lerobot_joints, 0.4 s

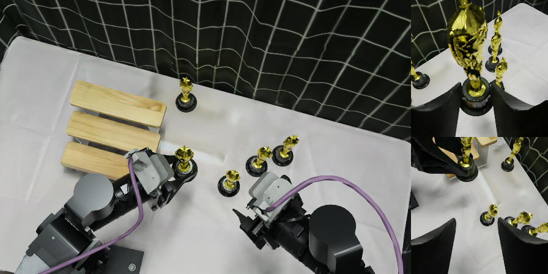R joints 33 40 55 -43 -24 -14, 157 -55 273, 46 78 -42, 87 -49 2, 51. L joints -28 27 25 -11 18 3, 201 68 208, 68 -70 -21, -72 -70 2, 36. Camera 55 -5 1057, 24 5 -97, 21 -98 0
{"right_j1.pos": 32.6, "right_j2.pos": 39.5, "right_j3.pos": 54.6, "right_j4.pos": -42.7, "right_j5.pos": -24.2, "right_j6.pos": -13.6, "right_grip.pos": 59, "left_j1.pos": -28.2, "left_j2.pos": 27.1, "left_j3.pos": 25.3, "left_j4.pos": -10.9, "left_j5.pos": 17.6, "left_j6.pos": 3.1, "left_grip.pos": 42}

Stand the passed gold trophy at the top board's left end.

{"right_j1.pos": 41.2, "right_j2.pos": 26.2, "right_j3.pos": 27.4, "right_j4.pos": -21.6, "right_j5.pos": -2.7, "right_j6.pos": -0.7, "right_grip.pos": 75, "left_j1.pos": 1.0, "left_j2.pos": 25.1, "left_j3.pos": 28.4, "left_j4.pos": -14.9, "left_j5.pos": 19.1, "left_j6.pos": 2.8, "left_grip.pos": 0}
